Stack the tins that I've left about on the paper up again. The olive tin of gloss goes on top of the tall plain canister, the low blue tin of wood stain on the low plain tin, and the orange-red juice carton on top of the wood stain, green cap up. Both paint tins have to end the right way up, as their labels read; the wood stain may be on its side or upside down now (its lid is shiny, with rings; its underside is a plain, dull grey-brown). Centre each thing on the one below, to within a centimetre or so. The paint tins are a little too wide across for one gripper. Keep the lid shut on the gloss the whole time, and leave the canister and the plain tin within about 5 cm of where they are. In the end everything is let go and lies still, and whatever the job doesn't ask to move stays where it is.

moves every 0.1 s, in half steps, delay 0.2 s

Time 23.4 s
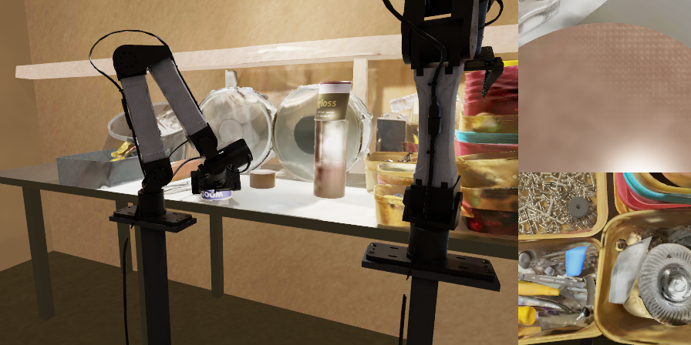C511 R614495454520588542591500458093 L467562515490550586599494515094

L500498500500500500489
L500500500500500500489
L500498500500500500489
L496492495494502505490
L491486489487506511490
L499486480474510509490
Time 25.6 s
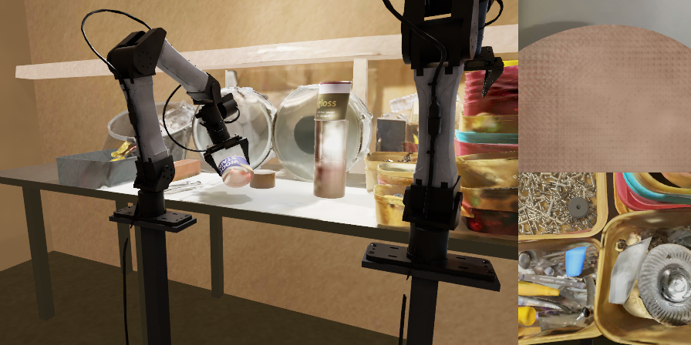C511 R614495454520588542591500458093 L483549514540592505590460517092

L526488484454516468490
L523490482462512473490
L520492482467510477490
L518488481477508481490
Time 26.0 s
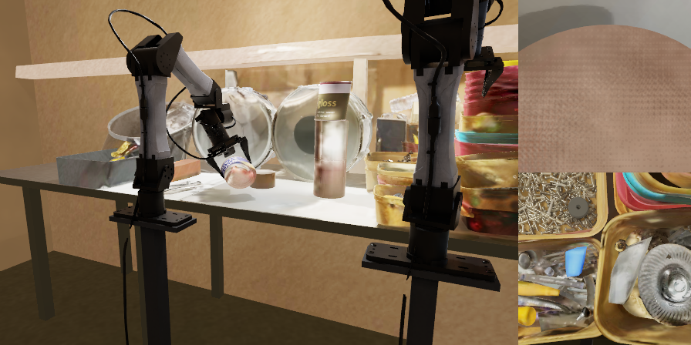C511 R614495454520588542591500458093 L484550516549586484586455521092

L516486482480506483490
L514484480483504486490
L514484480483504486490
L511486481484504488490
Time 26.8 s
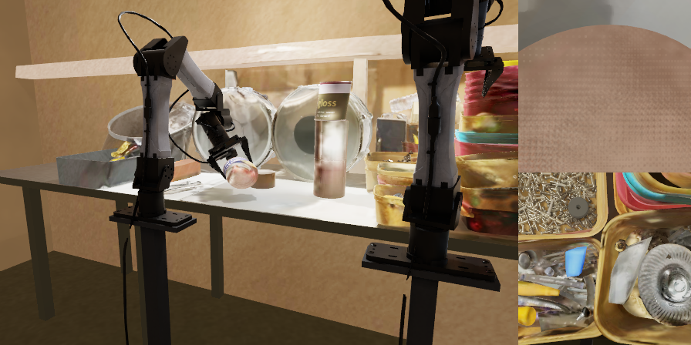C511 R614495454520588542591500458093 L486550515553581476585452522092

L505496496
hold
hold
hold
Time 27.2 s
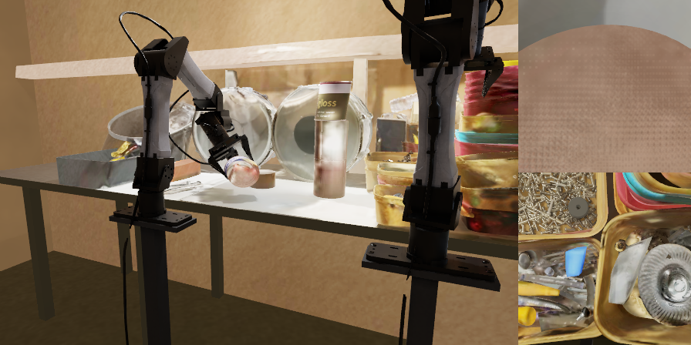C511 R614495454520588542591500458093 L487548513556578472583450524092

hold
L501522506504500501490
L502542511507500500490
L503554507
L500562500502500501490
L497552498
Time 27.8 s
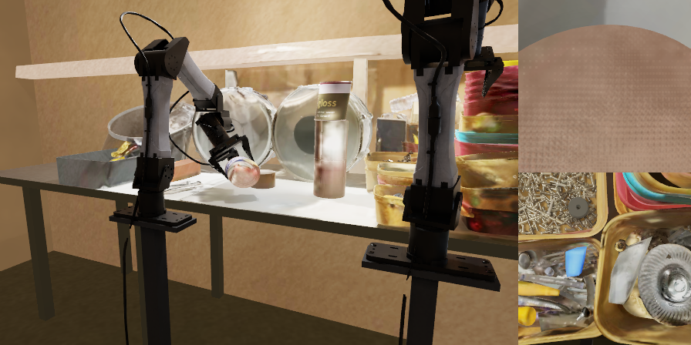C511 R614495454520588542591500458093 L487550514556578473583449523092

L497540498502500501490
L498528499
L497520500
L497518500
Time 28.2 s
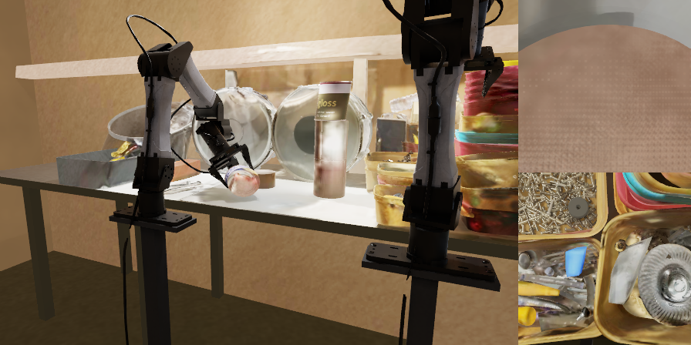C511 R614495454520588542591500458093 L487556513556578472583449524092

L497516498
L497516498
L498516496
L497514498
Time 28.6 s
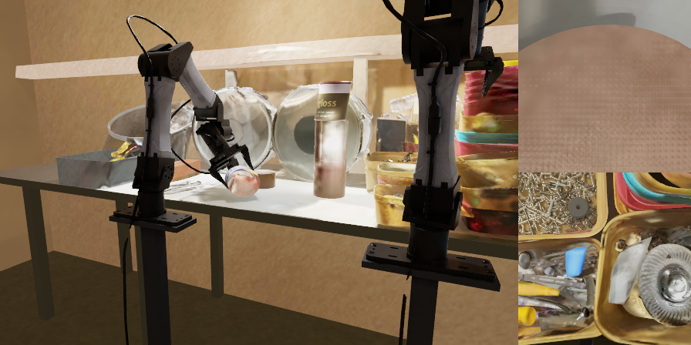C511 R614495454520588542591500458093 L487556514556578472583449524092

L498510499
L499506502
hold
hold
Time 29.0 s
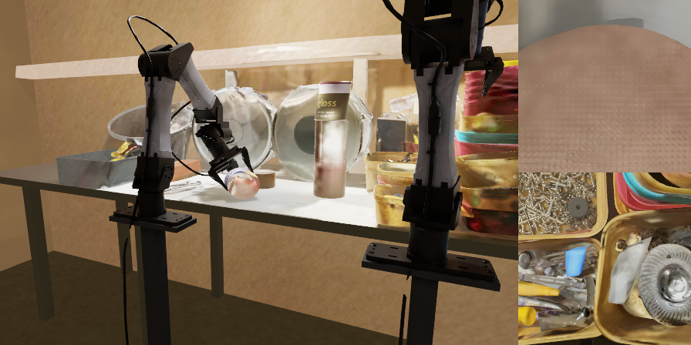C511 R614495454520588542591500458093 L487558513556578472583449524092

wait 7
L498502499500500503514
hold
hold
hold
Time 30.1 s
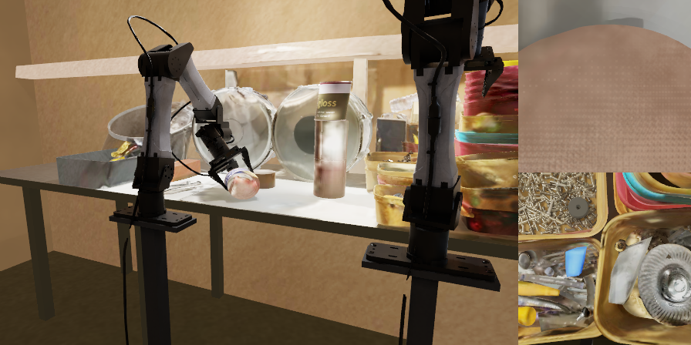C511 R614495454520588542591499458093 L487558513556578473582449524093

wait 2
L493494495
L489488492495502504500
L484480488495502504500
L480474486494502505500
L474464484492502504500
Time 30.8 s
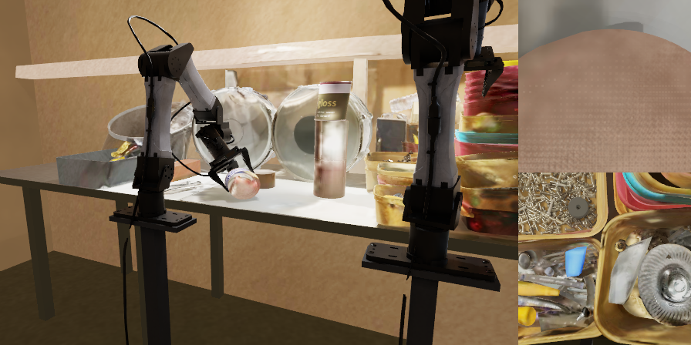C511 R614495454520588542591499458093 L487558513556578473583449523094

L472452485493502503500
L466444513504494505500
L467440540514486508500
L471440548533472516500
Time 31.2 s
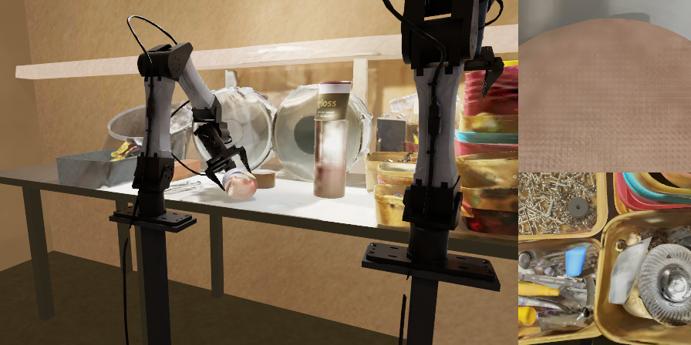C511 R614495454520588542591499458093 L484557512554578470584452525094

L476444544545462522500
L483448510556454528500
L488460482561450531500
L497464463562452530500
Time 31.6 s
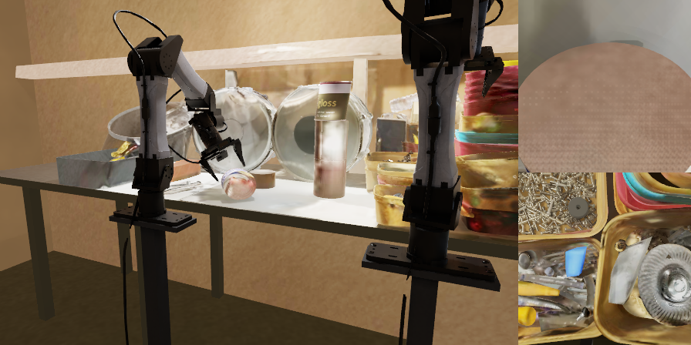C511 R614495454520588542591499458093 L479551516549586488585456528094

L499458470568450526500
L500452483568448519500
L498450489567448516500
L495450494565448512500
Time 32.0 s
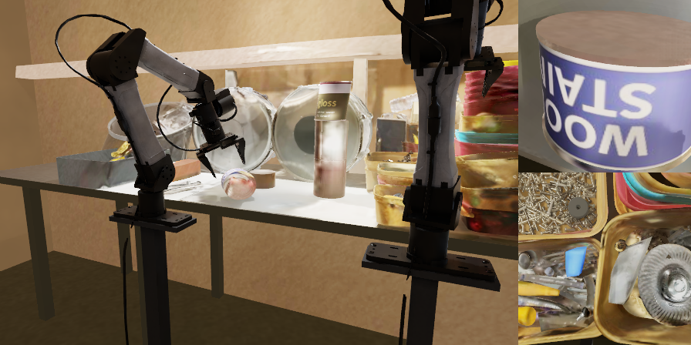C511 R614495454520588542591499458093 L479547504534592519589462526094

L493448493565450509500
L493452490561456507500
L495452489559462507500
L500460500554468507500
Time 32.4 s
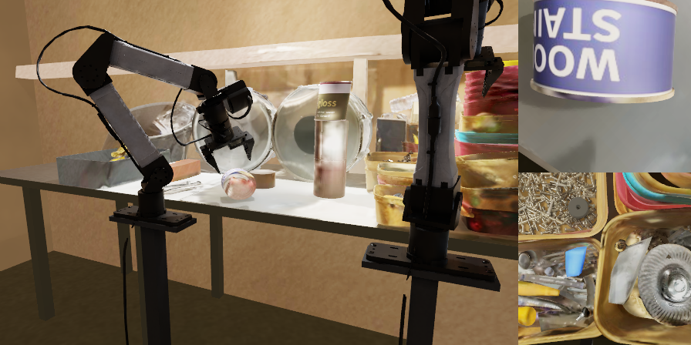C511 R614495454520588542591499458093 L483542497522585547589463525094

L506456509549472503500
L504460515542478500500
L507466515534484500500
L502470514524488497500
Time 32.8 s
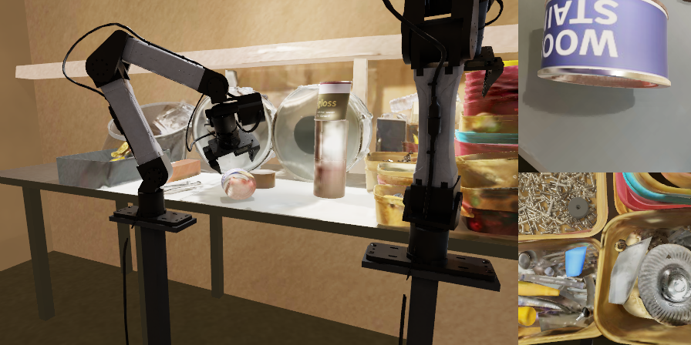C511 R614495454520588542591499458093 L484541493511574566590465525094

L501470513517492497500
L501468513513494495500
L503468510511496495500
L503470510511496495500
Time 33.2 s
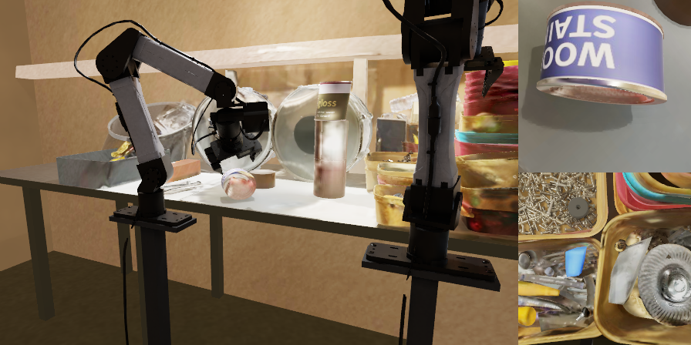C511 R614495454520588542591499458093 L485541493506569572590465526094

L504472508510498497500
L503478507507498497500
L499488504
L499494502
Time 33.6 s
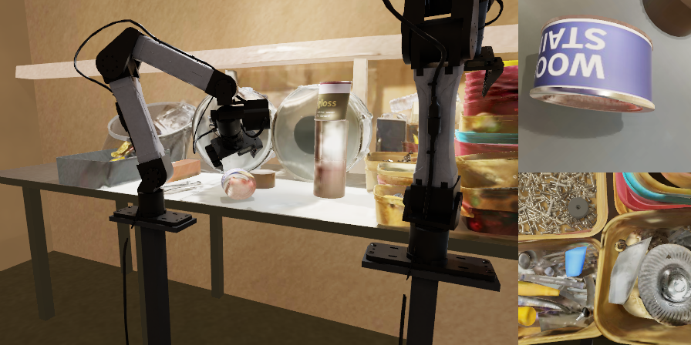C511 R614495454520588542591499458093 L485539494506567574589462526094

hold
hold
hold
hold
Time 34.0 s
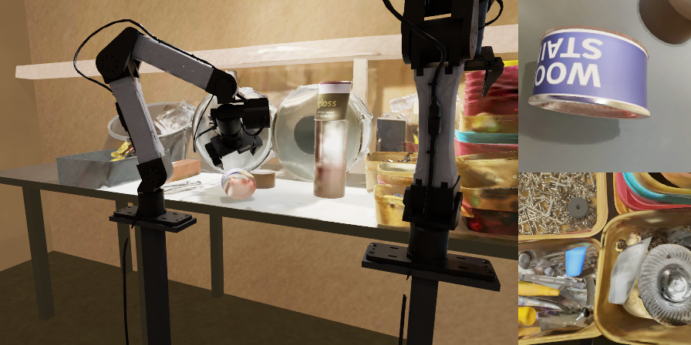C511 R614495454520588542591499458093 L485537495506565575589462526094

hold
L511508515500508497500
L524516532500516497500
L517526549500516497500
L503534561498514499500
L498534562498510496500
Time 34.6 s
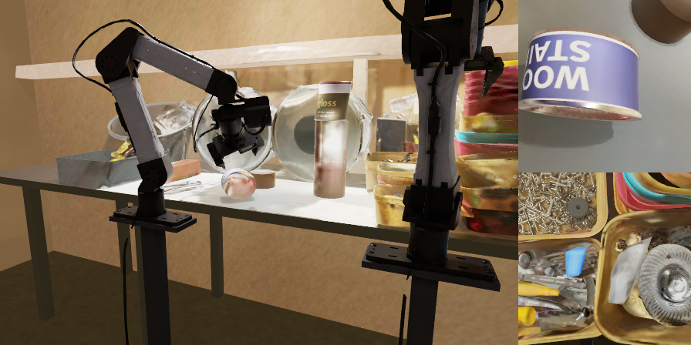C511 R614495454520588542591499458093 L486538497507565576589462524094

L498532562499506492500
L505540548499506492500
L511546537497506493500
L519546521497508493500
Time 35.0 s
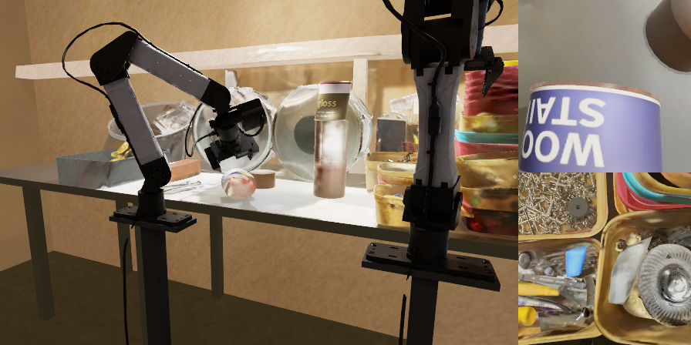C511 R614495454520588542591499458093 L482543508504565576590465525094

L521548515496508495500
L517546510496506495500
L515540510496504495500
L513536509496504495500
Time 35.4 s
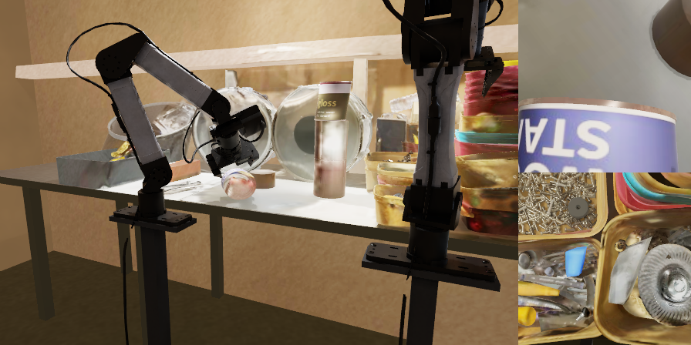C511 R614495454520588542591499458093 L482548511504565576591466524094

L511534508496504495500
L510534507496504495500
L508532506496504495500
L508530506497504493500
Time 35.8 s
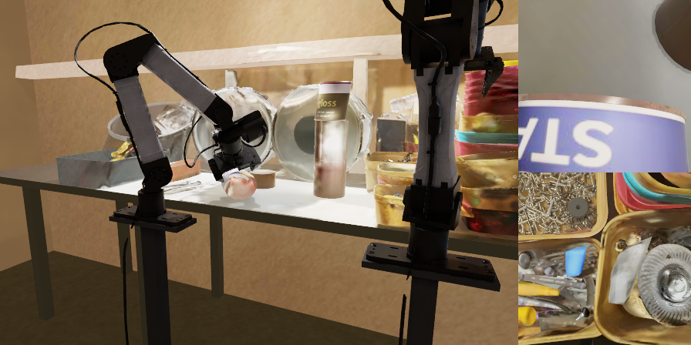C511 R614495454520588542591499458093 L484552512504565576591466524094

L507528505497504493500
L505530503496504495500
L502530504495502497500
L500528503495502497500
